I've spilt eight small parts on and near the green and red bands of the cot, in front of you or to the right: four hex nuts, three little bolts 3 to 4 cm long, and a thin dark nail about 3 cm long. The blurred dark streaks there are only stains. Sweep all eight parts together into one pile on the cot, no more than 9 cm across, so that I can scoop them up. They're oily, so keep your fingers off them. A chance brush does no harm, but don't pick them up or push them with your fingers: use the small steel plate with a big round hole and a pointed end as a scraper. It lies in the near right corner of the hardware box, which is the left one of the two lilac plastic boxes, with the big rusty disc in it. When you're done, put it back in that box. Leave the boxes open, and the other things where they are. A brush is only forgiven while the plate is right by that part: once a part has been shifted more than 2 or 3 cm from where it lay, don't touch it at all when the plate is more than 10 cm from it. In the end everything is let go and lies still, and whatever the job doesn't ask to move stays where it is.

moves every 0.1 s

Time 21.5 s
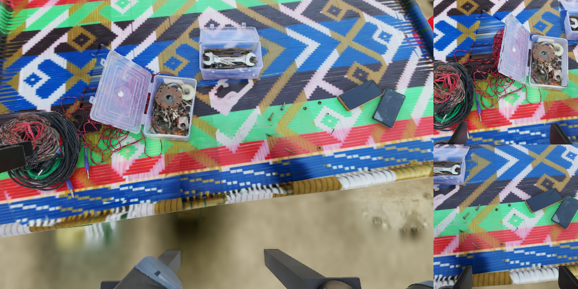C573 R602585275498587550600500504088 L419586271497588548600502502088

R500500500498493498473
R500500500497486496473
R500500500495480494473
R500500500494475493490
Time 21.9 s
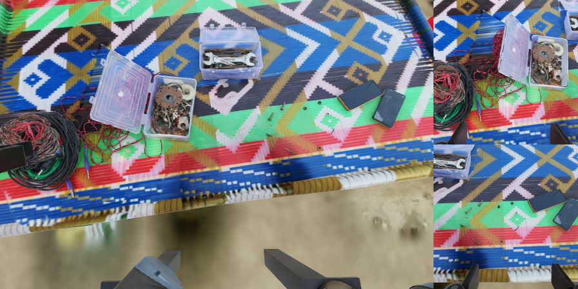C573 R602585275496588548599497514069 L419586271497588548600502502088

R500500500495480495484
R500500500496486496500
R500499500498492498500
R500499500499496499500
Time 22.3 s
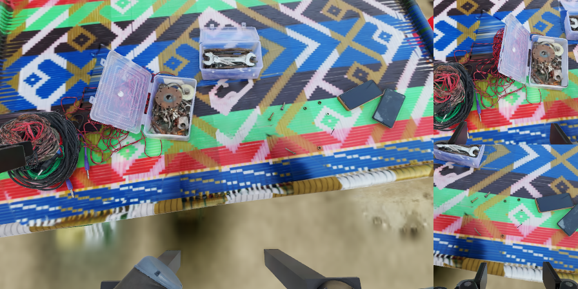C573 R602586275493590544596494527061 L419586271497588548600502502088

R497499504499497499500
R489501514498495499500
R475504529497490497500
R457508547495484495500
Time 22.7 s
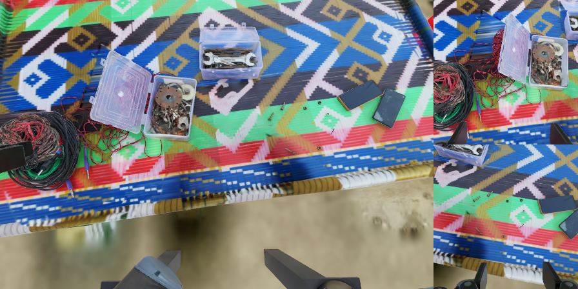C573 R600586278492590542595493532061 L419586271497588548600502502088

R437515565494477493500
R415524581492470491500
R428521566494475493500
R411532573492471492500
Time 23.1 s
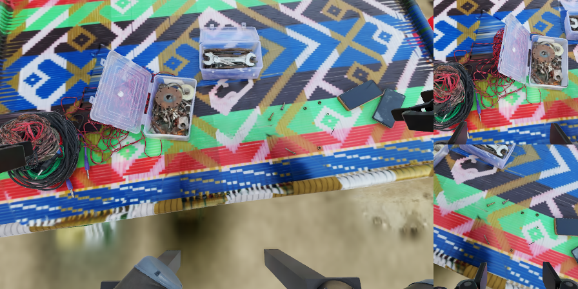C573 R583590294490593535585490551061 L419586271497588548600502502088

R393545578492468491500
R411539562493474493500
R390555567492469491500
R417543547494477493500
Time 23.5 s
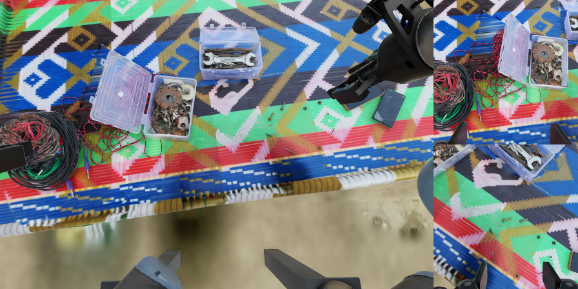C573 R561600311489596526570489571061 L419586271497588548600502502088

R394561551493471492500
R418548537495478494500
R393569539493471493500
R417555528495478495500
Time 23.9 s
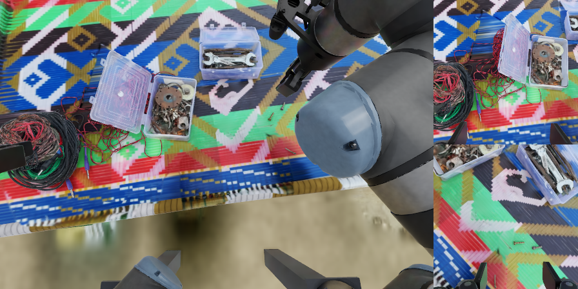C573 R538614321490598518552489585061 L419586271497588548600502502088

R394576528493472493500
R418560520495479495500
R397581517494474493500
R421563511496480495500
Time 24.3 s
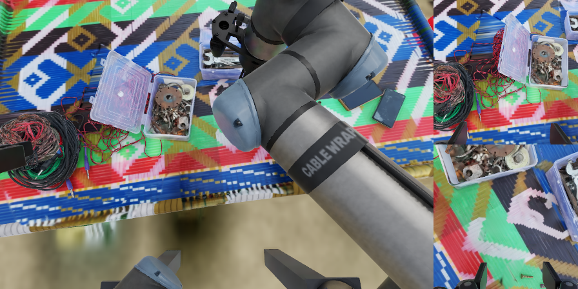C573 R516630327492599512533492594061 L419586271497588548600502502088

R404582507494475494500
R396596500494472493500
R415580498495477494500
R412587492495476494500
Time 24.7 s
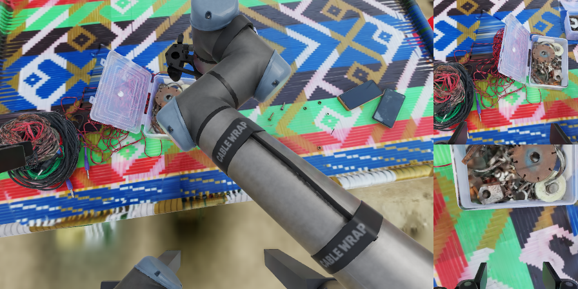C573 R494650328496600505513495599061 L419586271497588548600502502088

R419585488495478495500
R427580486495479495500
R442566487496484496500
R460545490497489497500
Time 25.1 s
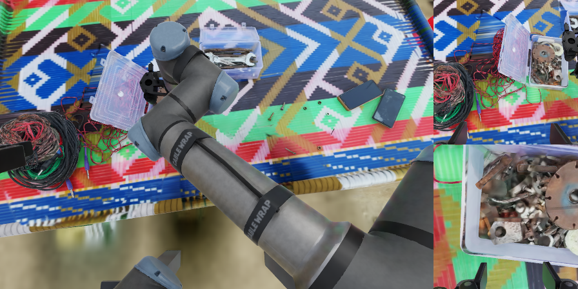C573 R477668325499600501496499600061 L419586271497588548600502502088

R476527493498494499500
R487514496499497499500
R493507498
R496503499
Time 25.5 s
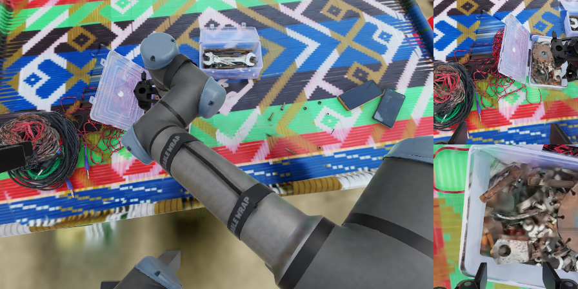C573 R473673324500600500492500600061 L419586271497588548600502502088

R498502500
hold
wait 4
R502510499
R505530497500502500500
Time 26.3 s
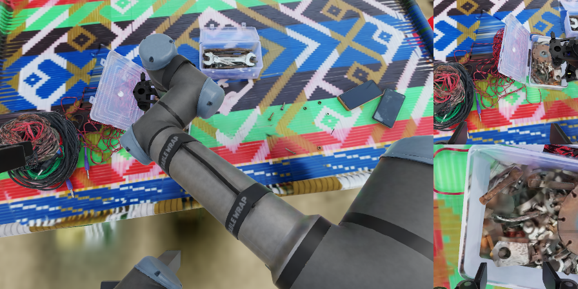C573 R472674324501600500492500600061 L419586271497588548600502502088

R506540496500503501500
R506536497
R505526498
R504515499
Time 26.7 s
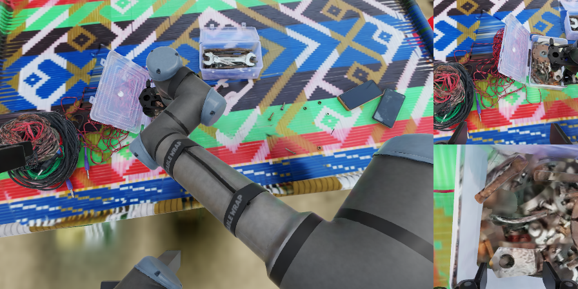C573 R473682323500600500494500600061 L419586271497588548600502502088

R502508499
R502504500
R501502500
hold
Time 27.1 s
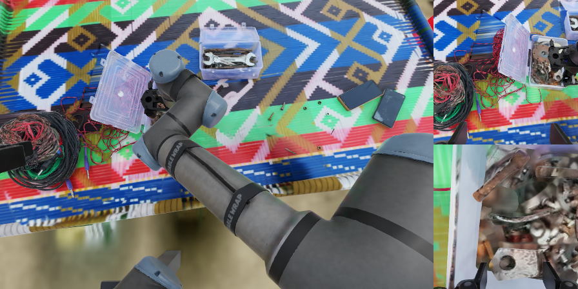C573 R474684323500600500494500600061 L419586271497588548600502502088

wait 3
R500500500
R500501500
R500501500
R500502500
R500503500
R500503500
R500504500
R500504500
R500504500
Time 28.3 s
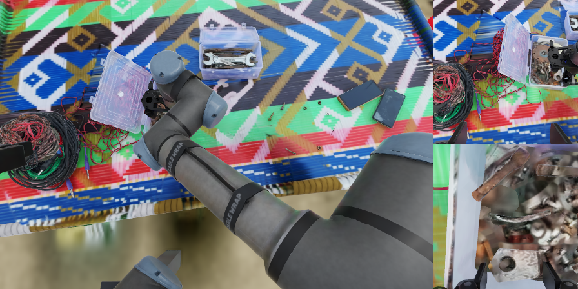C573 R474685323500600500494500600061 L419586271497588548600502502088

R500504500
R500504500
R500504500
R501504500
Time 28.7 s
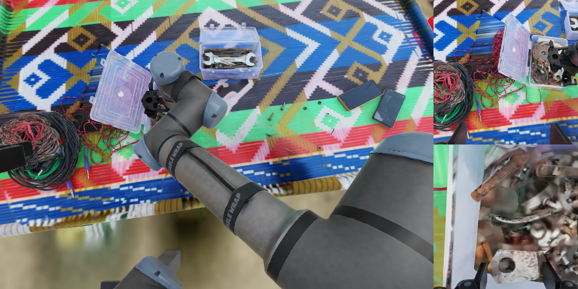C573 R474685323500600500494500600061 L419586271497588548600502502088

R500500500
hold
R500499500
R500498499
R500497500
R500497500
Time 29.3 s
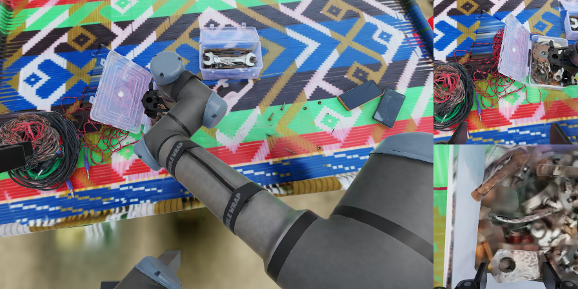C573 R474685323500600499494501600061 L419586271497588548600502502088

R499497500
R499498500
R500499500
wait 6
R500500500500500500475
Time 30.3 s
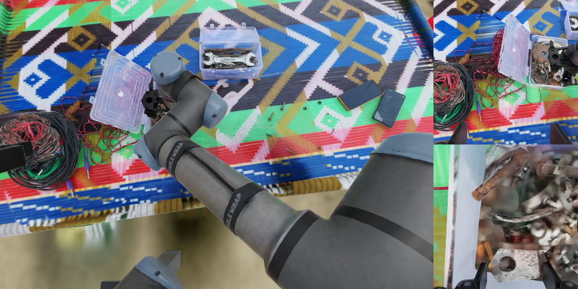C573 R474685323500600500494500600061 L419586271497588548600502502088

R500500500500500500475
R500500500500500499475
hold
R500501499500500499483
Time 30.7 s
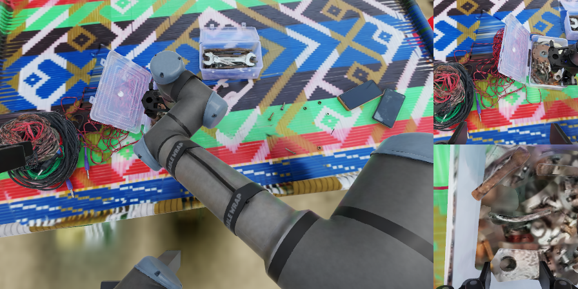C573 R474685323500600500494500600053 L419586271497588548600502502088

R500501500500500500483
R499501500500500500483
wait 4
R500483500
R500464500
R501453499
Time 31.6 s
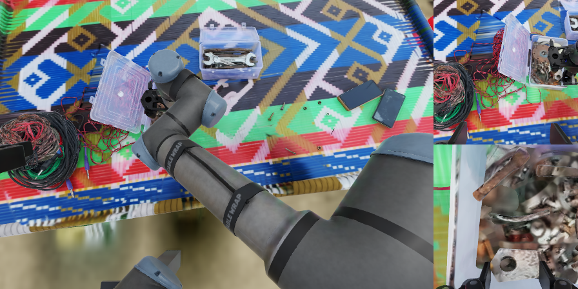C573 R474682323500600500494501600053 L419586271497588548600502502088

R500445500
R501456500
R501469500
R501481500
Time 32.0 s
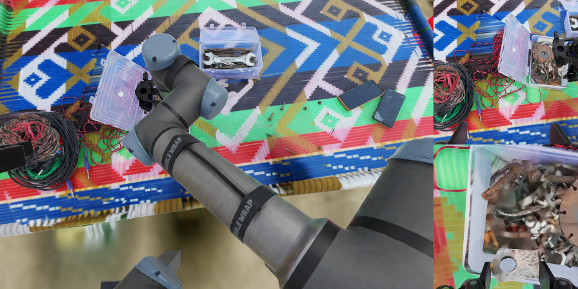C573 R474672323500600500494500600053 L419586271497588548600502502088

R501489500
R500493500
R500496500
R500498500
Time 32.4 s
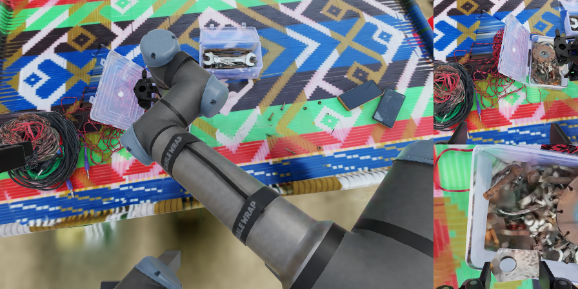C573 R474670323500600500494500600053 L419586271497588548600502502088

hold
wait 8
R520504503499504498490
R571511509496515493490
R644519510493530485490
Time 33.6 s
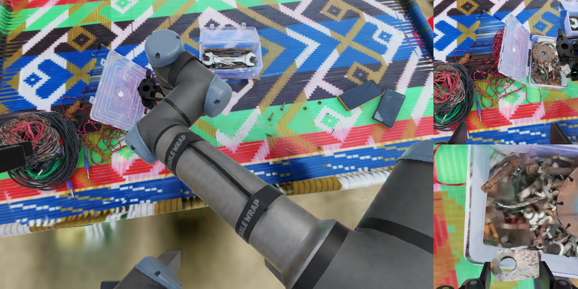C573 R480671324502600498498502600053 L419586271497588548600502502088

R635515509493528486490
R608511505495522489490
R652515491492532484490
R620511490494525488490
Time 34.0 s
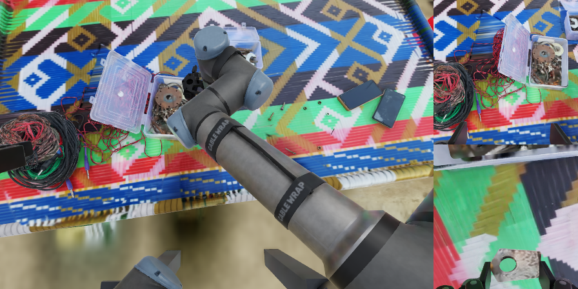C573 R512675325513599491522506597053 L419586271497588548600502502088

R683515468489539480490
R647511470491531484490
R612507474493524488490
R644508449491532484490
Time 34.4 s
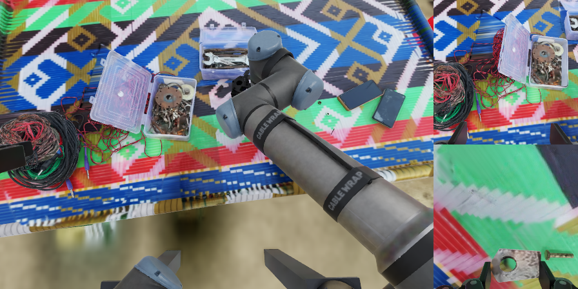C573 R547679319522595479547508588053 L419586271497588548600502502088

R611505457493524487490
R647506430489533482490
R613504442491526486490
R620503427490529484490
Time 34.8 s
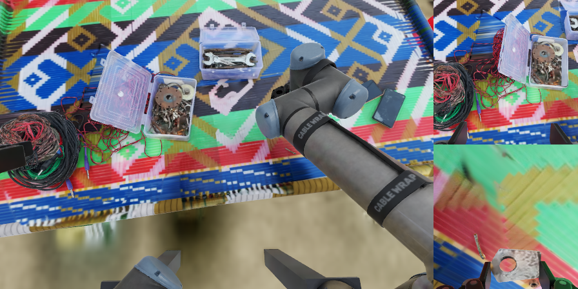C573 R578681306527590466568507573053 L419586271497588548600502502088

R587501444493521489490
R573500448494518490490
R548499464496512493490
R530499477497508496490
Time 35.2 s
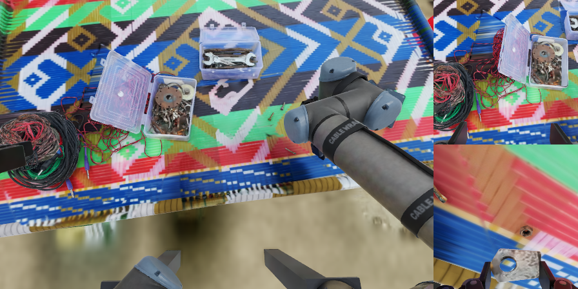C573 R597681293529586457579505561053 L419586271497588548600502502088

R516499487499505498490
R508499494
R504499497
R502498499
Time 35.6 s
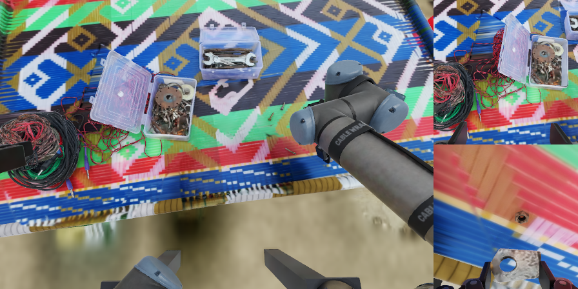C573 R600681291528585455581504559053 L419586271497588548600502502088

hold
hold
hold
hold
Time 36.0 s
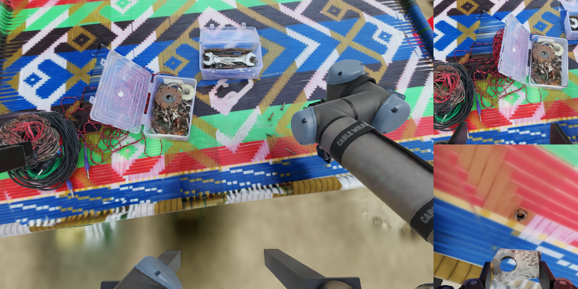C573 R600681291528585455581504558053 L419586271497588548600502502088

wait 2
R499505500
R499510500
R499514501
R499517501
R498515503
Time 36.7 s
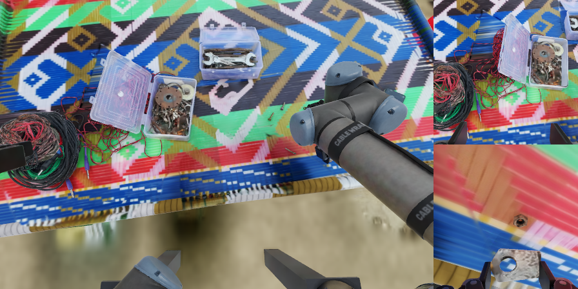C573 R600683291528585456581504559053 L419586271497588548600502502088

R497512504
R494508508
R492505512
R490503516
